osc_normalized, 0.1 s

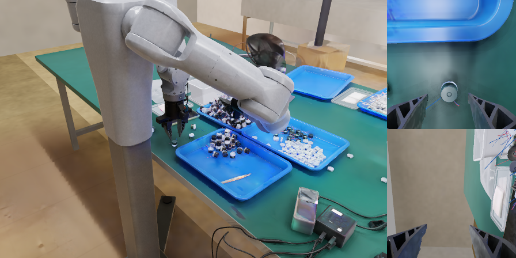R 385 -18 160, 1 100 -1, 0 -1 -100, 39. L 173 3 43, 0 -1 -100, -100 0 0, 39. Camera -391 -798 651, 55 66 -51, 77 -63 0

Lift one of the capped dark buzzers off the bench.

[0.000, 0.000, 0.000, 0.000, 0.000, 0.000, 0.08, 0.004, 0.001, -0.022, 0.003, -0.003, -0.002, 0.08]
